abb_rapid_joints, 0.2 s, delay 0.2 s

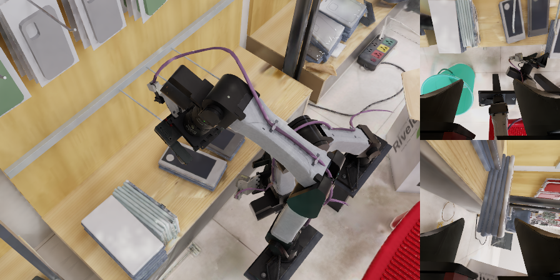R joints 66 145 48 -1 76 14, 235 -64 37, 87 -43 -25, 18 -19 96, 87. L joints 10 85 109 -88 4 10, 271 235 439, 46 1 -89, 0 -100 -1, 87. Camera -104 596 1274, 36 -40 -84, -75 -67 0
T_ROB_R: MoveAbsJ [65.5,144.8,47.6,-1.1,75.7,13.6], vmax, fine, tool0;
T_ROB_R: g_MoveTo 86.6;
T_ROB_L: MoveAbsJ [10.5,84.7,109.4,-87.5,4.3,10.0], vmax, fine, tool0;
T_ROB_L: g_MoveTo 87.0;

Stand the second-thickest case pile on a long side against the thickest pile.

T_ROB_R: MoveAbsJ [65.3,146.5,48.4,-0.8,77.7,13.9], vmax, fine, tool0;
T_ROB_R: g_MoveTo 87.0;
